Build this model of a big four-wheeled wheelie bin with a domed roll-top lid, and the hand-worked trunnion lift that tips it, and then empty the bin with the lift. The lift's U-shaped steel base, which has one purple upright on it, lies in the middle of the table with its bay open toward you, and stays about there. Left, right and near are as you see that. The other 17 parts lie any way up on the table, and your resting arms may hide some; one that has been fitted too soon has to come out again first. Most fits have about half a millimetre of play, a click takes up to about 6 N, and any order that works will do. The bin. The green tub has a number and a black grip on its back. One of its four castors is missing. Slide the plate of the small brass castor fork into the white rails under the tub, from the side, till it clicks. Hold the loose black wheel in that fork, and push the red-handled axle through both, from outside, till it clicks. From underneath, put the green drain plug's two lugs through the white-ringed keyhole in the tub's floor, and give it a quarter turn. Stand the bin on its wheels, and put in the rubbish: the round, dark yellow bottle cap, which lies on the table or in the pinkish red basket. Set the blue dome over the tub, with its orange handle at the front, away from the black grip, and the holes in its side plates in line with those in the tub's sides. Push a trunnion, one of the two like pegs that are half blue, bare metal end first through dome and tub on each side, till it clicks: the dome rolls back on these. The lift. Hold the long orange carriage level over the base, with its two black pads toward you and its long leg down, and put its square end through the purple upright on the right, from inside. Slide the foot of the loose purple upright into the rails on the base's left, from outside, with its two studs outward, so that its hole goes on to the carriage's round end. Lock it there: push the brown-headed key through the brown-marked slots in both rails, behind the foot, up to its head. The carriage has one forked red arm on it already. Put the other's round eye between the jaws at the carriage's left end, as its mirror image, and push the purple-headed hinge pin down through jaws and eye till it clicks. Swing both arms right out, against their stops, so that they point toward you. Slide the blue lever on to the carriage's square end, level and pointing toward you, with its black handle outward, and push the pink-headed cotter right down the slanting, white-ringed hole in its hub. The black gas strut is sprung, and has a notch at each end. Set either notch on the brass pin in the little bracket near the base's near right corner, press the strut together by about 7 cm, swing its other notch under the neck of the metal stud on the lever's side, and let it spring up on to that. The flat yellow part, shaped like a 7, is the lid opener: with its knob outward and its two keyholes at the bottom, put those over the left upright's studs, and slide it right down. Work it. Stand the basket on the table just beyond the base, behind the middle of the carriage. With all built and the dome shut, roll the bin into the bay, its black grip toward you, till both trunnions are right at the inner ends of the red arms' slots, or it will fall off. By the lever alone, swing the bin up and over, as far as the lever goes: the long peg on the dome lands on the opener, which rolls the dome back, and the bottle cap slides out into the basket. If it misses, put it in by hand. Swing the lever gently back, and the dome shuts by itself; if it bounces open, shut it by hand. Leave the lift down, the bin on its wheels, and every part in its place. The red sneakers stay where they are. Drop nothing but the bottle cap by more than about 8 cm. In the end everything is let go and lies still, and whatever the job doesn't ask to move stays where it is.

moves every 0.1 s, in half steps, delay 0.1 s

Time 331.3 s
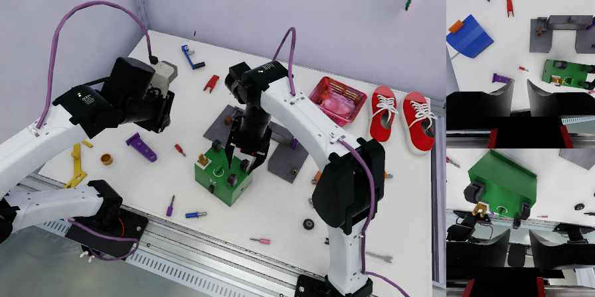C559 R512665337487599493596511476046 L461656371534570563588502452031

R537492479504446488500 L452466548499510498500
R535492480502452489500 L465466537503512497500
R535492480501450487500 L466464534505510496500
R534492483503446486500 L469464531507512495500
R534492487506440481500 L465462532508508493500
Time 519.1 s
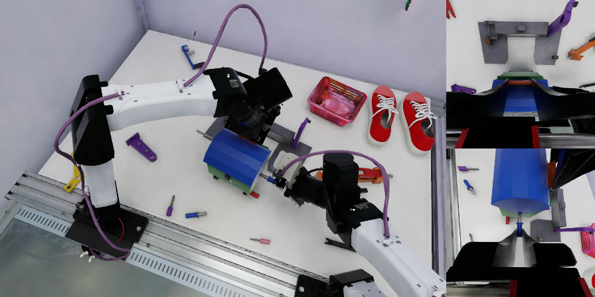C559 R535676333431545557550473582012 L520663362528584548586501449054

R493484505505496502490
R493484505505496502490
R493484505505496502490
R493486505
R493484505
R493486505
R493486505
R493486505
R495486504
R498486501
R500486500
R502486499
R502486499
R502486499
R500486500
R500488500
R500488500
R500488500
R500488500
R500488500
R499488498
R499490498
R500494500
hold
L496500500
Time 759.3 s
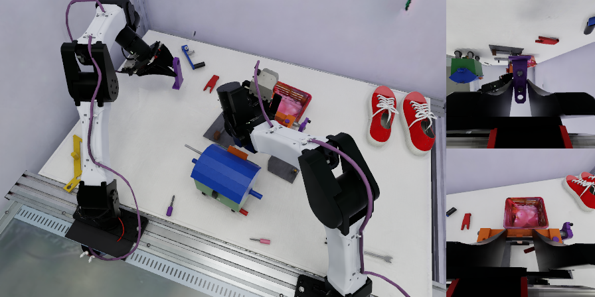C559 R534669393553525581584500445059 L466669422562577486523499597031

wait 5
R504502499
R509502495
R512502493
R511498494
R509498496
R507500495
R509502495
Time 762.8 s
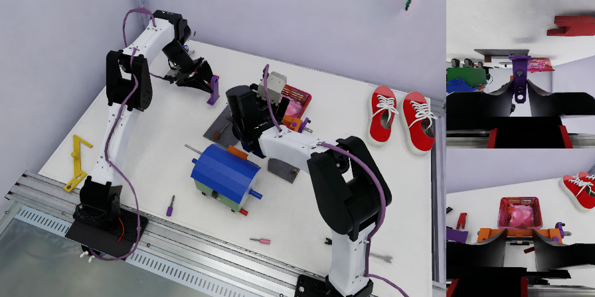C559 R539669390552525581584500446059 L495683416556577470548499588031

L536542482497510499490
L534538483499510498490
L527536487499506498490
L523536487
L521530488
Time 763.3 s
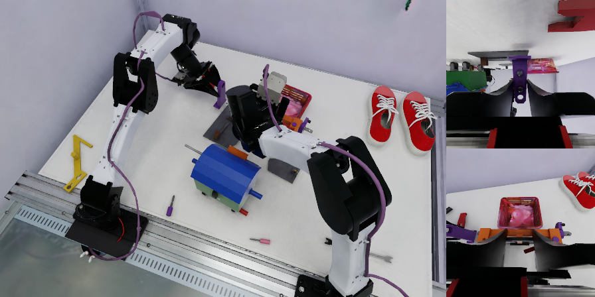C559 R539669390552525581584500446059 L500685414555577468552498585031

L522520490
L524510489
L522504490
L519500493
L513498495
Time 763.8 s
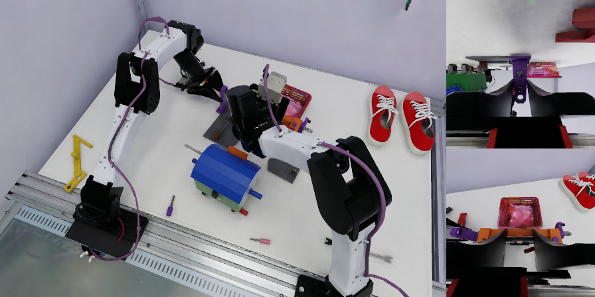C559 R539669390552525581584500446059 L502689412555577467552500585031

L511498496
L509498496
L509498496
L509498496
L507498497
L509498496
L509498496
L509498496
L509498496
L507498497
L507498495
L505498496
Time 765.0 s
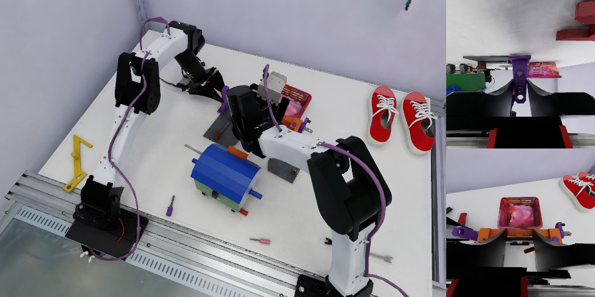C559 R539669390552525581584500446059 L503689412555576467552499585031

hold
hold
hold
L503498497
L503498497
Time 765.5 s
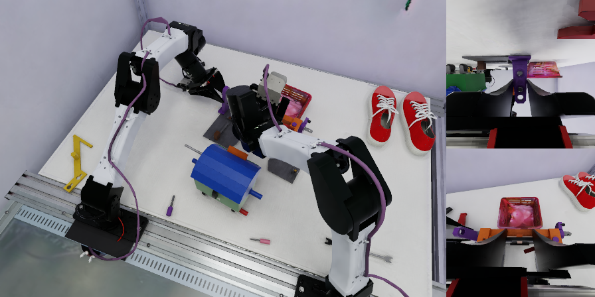C559 R539669390552525581584500446059 L503689412555576467552499585031

L504498494
L505498492
L505496492
L505496492
L504496494
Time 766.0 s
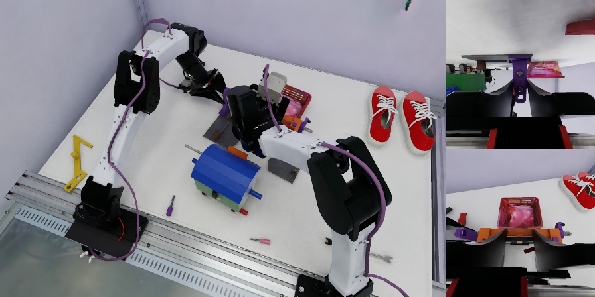C559 R539669390552525581584500446059 L504688410555576467553499585031

L503498497
L502496499
hold
hold
L498496501
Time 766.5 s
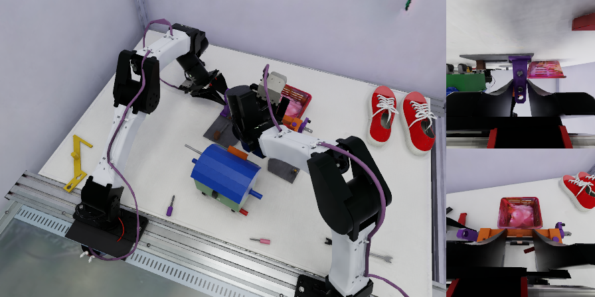C559 R539669390552525581584500446059 L505689409555577467553499585031

L498496501
L498496501
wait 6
L498498501
L500500500
L500502500
L502504499
L502506499
L502506499
L502506499
L502504499
L502504499
L502504499
L502504499
L502504499
L502504499
L502504499
L502504499
L502504499
L502504499
L501504497
L501504497
L502504499
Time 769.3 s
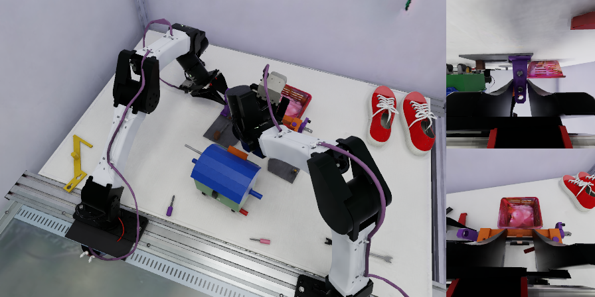C559 R539669390552525581584500446059 L505689409555577467552499585031

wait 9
L500502500
hold
hold
hold
L504502499
L507500495
L511500494
L510500492
L510500492
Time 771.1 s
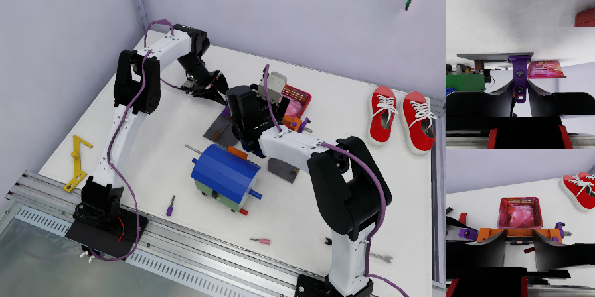C559 R538669390552525581584500446059 L506689409555577467552499585031

L507500491
L507500491
L509500490
L509500490
L510500492
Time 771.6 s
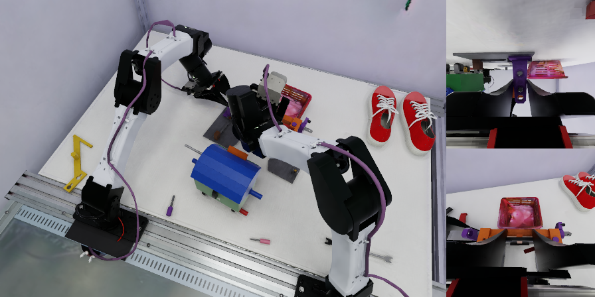C559 R538669390552525581584500446059 L508689408555576467552499585031

L510500492
L508500493
L508500493
L510500492
L506500493
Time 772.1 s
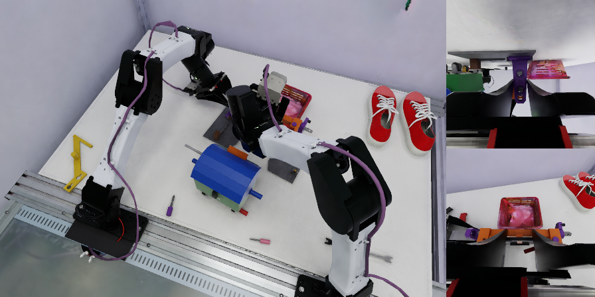C559 R538669390552525581584500446059 L509689407555576467552499585031

L505500496
hold
hold
hold
hold
L504498494500502500490
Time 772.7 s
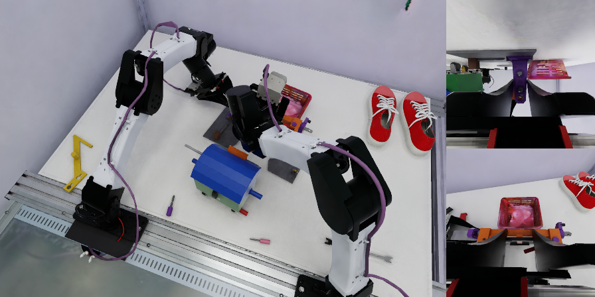C559 R538669390552525581584500446059 L510689406555576467552499585031

L511498489
L513496489
L513498489
L509498490
L506498493
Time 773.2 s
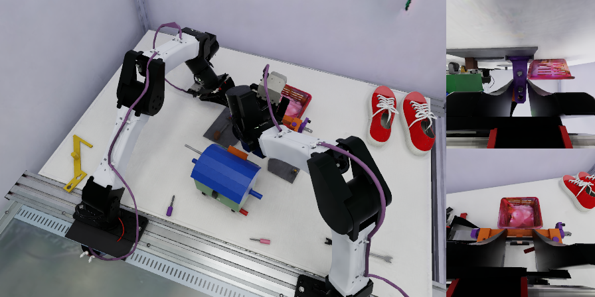C559 R538669390552525581584500446059 L512689405555576466553499585031

L506498493
L508498493
L509496490
L511496489
L511498489
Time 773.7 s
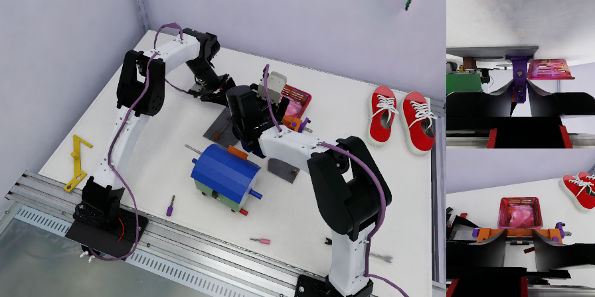C559 R538669390552525581584500446059 L514689404555576467552499585031

L509498490
L508496493
L507498491
L506498493
L506498493
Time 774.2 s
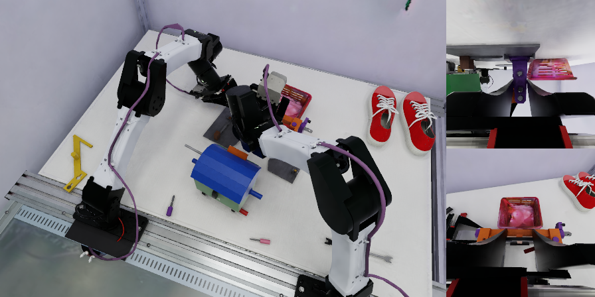C559 R538669390552525581584500446059 L514689404555576467552499585031

L506496493
L506496493
L506498493
L506498493
L506498493
L506496493
L506498493
L506498493
L506496493
L506498493
L506498493
L504498494
L504498494
L504498494
L506498493
L506498493
L504498494
L504496494
L504498494
L504498494
L504498494
L504498494
L504498494
R499500498500500500514 L504498494500502500514
R500500500500500500514 L504498494500502500512
R500500500500500500513 L504496494500502500511
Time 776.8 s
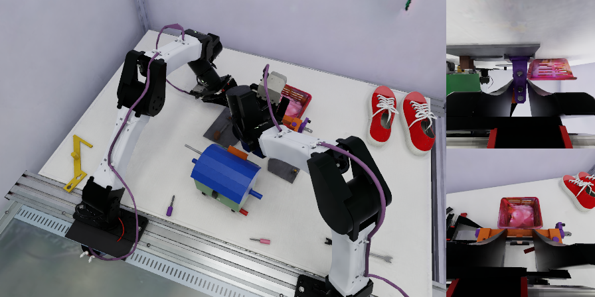C559 R538669390552525582584500446065 L515689403555577467553499585036

R500504496
R500506494 L490498508
R502508493494502496500 L486498514
R501508491494502496500 L486498514
R501508491494502496500 L484498515
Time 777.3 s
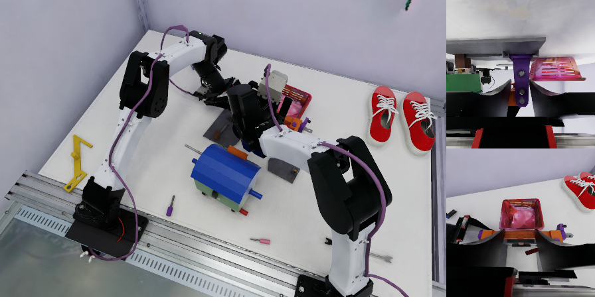C559 R538668391552524582584503446072 L517689401554577465555499584042

R503512490493502494500 L486498514
R503512490492502495500 L484498515
R503512490492502495500 L486498514
R502514489492502495500 L484498515
R504516488492502495500 L486498514
R503518486492502495500 L486498514
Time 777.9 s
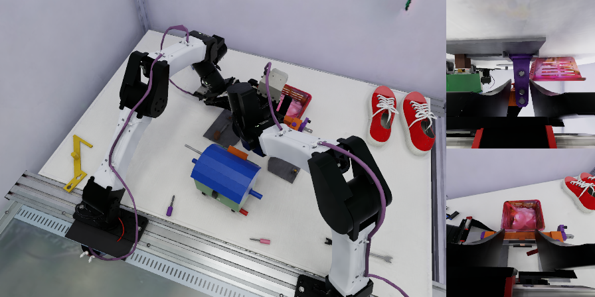C559 R538667392552523582584504446072 L517688401554577465555499584042

R503518486492502495500 L486498514
R503518486492502495500 L484498515
R503518486492502495500 L484498515
R503518486492502495500 L487498511
R506518487492502495500 L489498511
R507516489492502495500 L489498511
R507514491494502496500 L489498511
R505512492496502495500 L490498508
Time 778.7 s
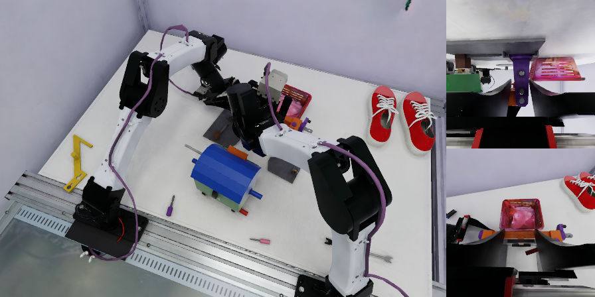C559 R538668391552525582584502446072 L517688401554577465555499584042

R504510494 L490498508
R504510494 L490498508
R506508493 L490498508
R506506493 L490498508
R504506494 L490498508
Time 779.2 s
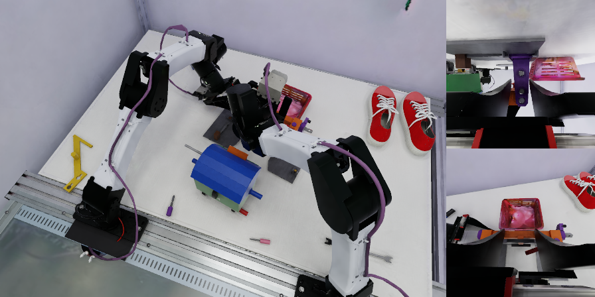C559 R538669391552525582584501446072 L517688401554577466554499584042

R506506493 L490498508
R506506493 L490498508
R506506493 L492498507
R506506493 L493498505
R506506493 L495498504
R506506493 L495498504
R499492485 L486486509
R490480478 L476472516
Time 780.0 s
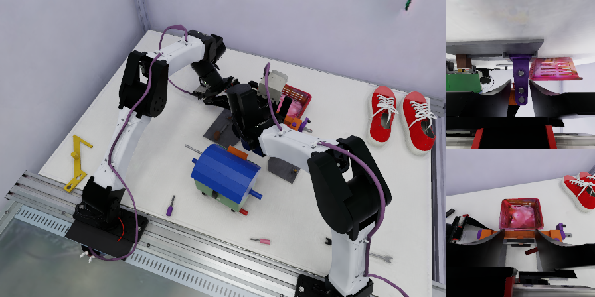C559 R539669391552525581584501446072 L516688402555577466554499584042

R478456464497496497500 L457448521501498502500
R463432452495492498500 L442430526503498503500
R463422454494484502500 L428432502507500512500
R474422459493478505500 L421438472510502522500
R482432468493474509500 L418446448515504528500
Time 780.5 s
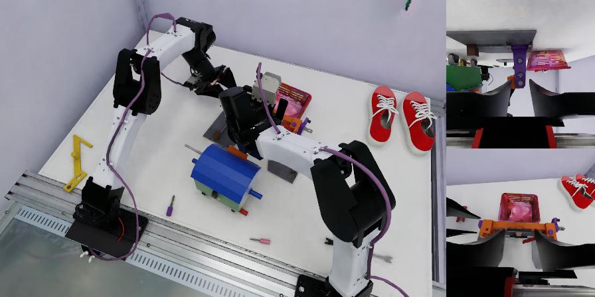C559 R535664384550528582586494449072 L507678405554578470550498586042

R486454480492476507500 L438468455512504525500
R484472476489472504500 L439488457512506525500
R486484473484468502500 L438508455511506530500
R483486468482462503500 L425520443511506534500
R481472460482454505500 L439532446516506530500
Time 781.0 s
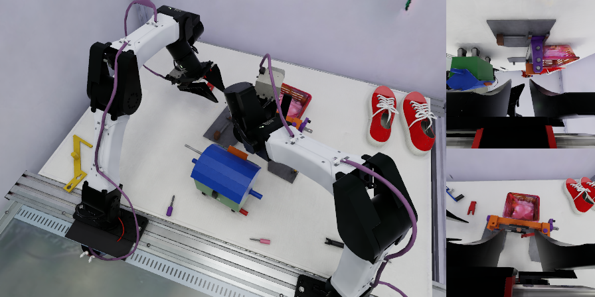C559 R533660380540533585591495459072 L497670395545585474551500586042

R478464453483450506500 L453544456521506526500
R478464446483444506500 L483572472516506520500
R474468442483442506500 L508596486510506515500
R471476436482438505500 L520598501506502511500
R469480430484438504500 L520592503505500507500
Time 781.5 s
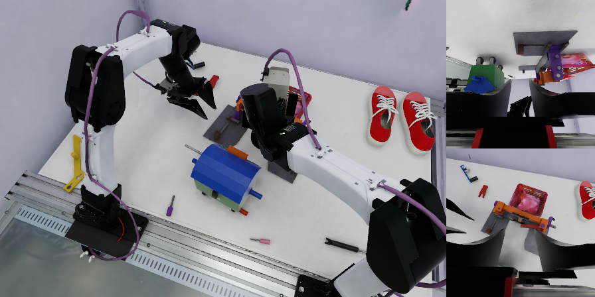C559 R532655371514544589599495487072 L492677385535591479555499584042

R466482427486436503500 L515578505505498507500
R466480423489436504500 L511570507503498507500
R473486435491436505500 L507558508501498508500
R481492445491434505500 L505550507501500508500
R498502471496434506500 L500546504499500509500
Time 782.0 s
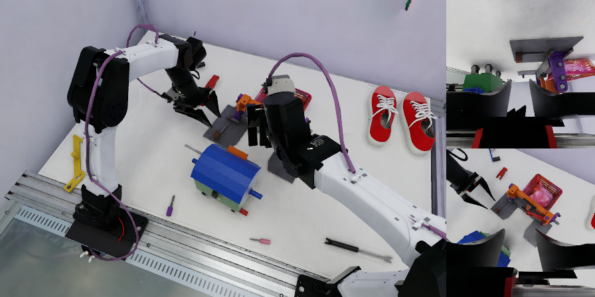C559 R530654359486550585598498517072 L495683385536591482554495584042

R508510488500432504500 L496544501497500510500
R498506494502446506500 L496542500495500510500
R493494498510446509500 L494540500495500510500
R485478501517446511500 L494540500495500510500
R485474501519452510500 L494540500495500510500
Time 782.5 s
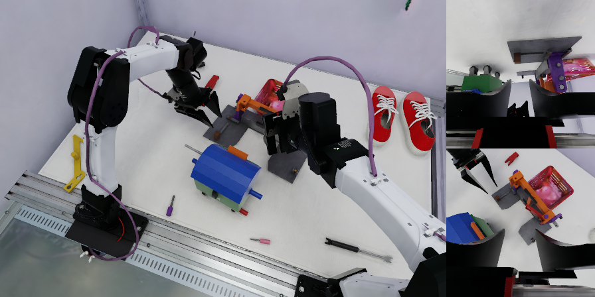C559 R536659358466555576592501540072 L495683385536591482554495584042

R494472502521458509500 L494540500495500510500
R487468501521460509500 L493540498495500510500
R487468499521462509500 L493540498495500510500
R493468498521466509500 L495538498493500511500
R493468498523466509500 L496536500495500508500
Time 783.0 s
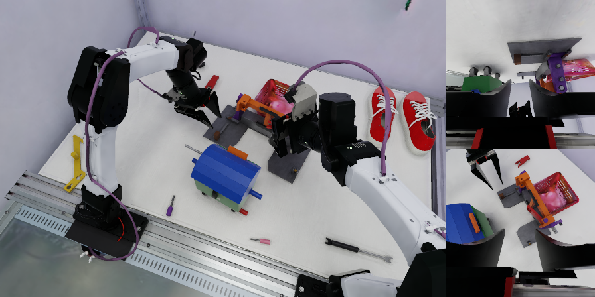C559 R540660359454551573585502552072 L495684385536592483554495584042

R488470496520470507500 L496534500495500508500
R486468497520472507500 L496530500495500508500
R486466497520474507500 L496530500495500508500
R486468497517478506500 L496530500495500508500
R488470496517480506500 L496530500495500508500
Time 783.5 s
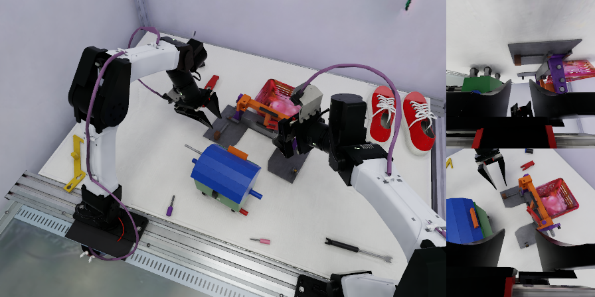C559 R541659359448547571581502559072 L495684385535592482554495584042

R483470496515482505500 L496530500495500508500
R483472496515484505500 L496530500495500508500
R486470497513486506500 L497526499496500506500
R486472497513486506500 L498514501
R486472497513488506500
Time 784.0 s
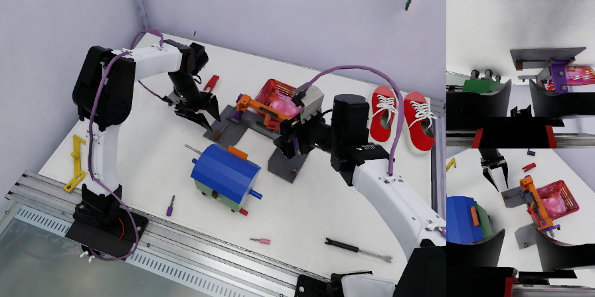C559 R541659359445546570579502561072 L494688385532592480555499584042

R486472497512488504500
R484472497512488504500
R484470497512488504500
R484472497512488504500
R486472497512488504500
R486472497512488504500
R486472497512488504500
R484472497512488504500
R484472497512488504500
R486472497512488504500
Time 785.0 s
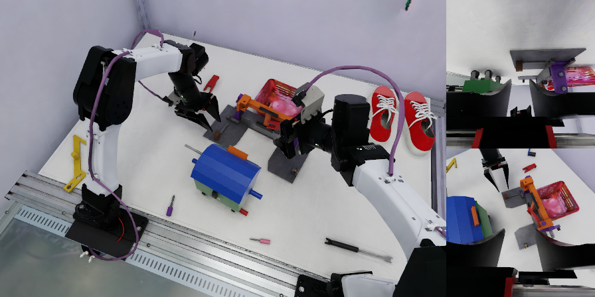C559 R541659359444545570579501562072 L495688385532593480555499584042

R489474498510490505500
R489476498510490505500
R490476497510492503500
R490476497510492503500
R490478497510492503500
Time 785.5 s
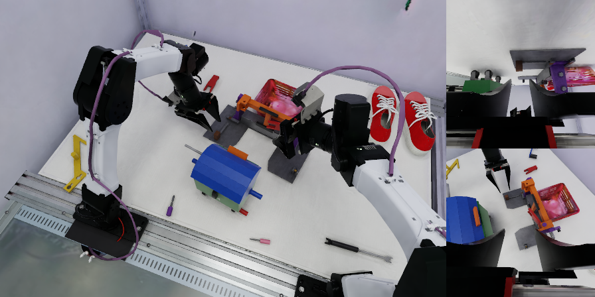C559 R541658359443544570578501563072 L495688385532593480555499584042

R490478497510492503500
R491478499510492503500
R490478497508492503500
R490478497508492503500
R490478497508492503500
R490478497508492503500 L501502497
R490478497508492503500 L501504497
R493480498508494503500 L502510495501498502500
R496484500507496502500 L502516493
R499488503 L503520490499496503500
R499494503 L505522492
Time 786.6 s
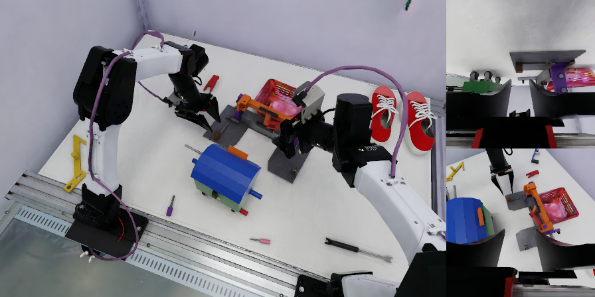C559 R540656358441541569576500565072 L494690385532593480554499584042

L508524493
L510524492
L508520493
L508520493
L508522493
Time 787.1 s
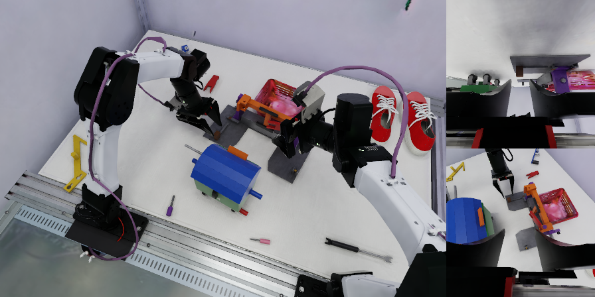C559 R540656358441541569576500565072 L496693384532593481553498585042

L506520493
L505522492
L505524492
L505526490
L505526490
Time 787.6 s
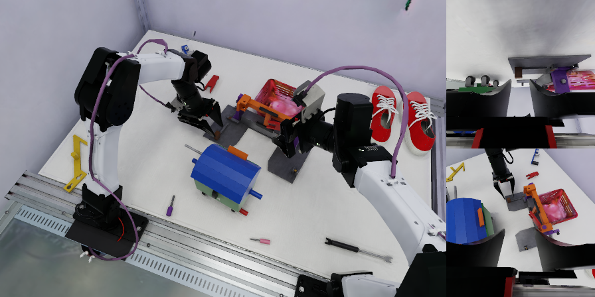C559 R540656358441541569576500565072 L497694384533593483553497585042

L503524490495500504500
L501524491495500504500
L499524492495500504500
L499524492495500504500
L498522490493500505500
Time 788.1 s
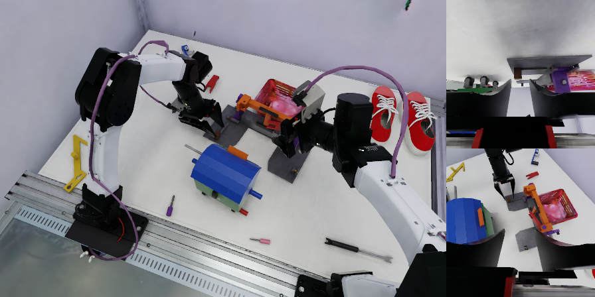C559 R540656358441541569576500565072 L497694384533593483553496585042

L498522490493500505500
L498522490493500505500
L498520490493500505500
L498520490495500504500
L498520490495502504500
L500520489495502504500
L500520489495502504500
L500520489495502504500
L498518490495500504500
L498520490495500504500
L499518492494500502500
L499514492
L500514494
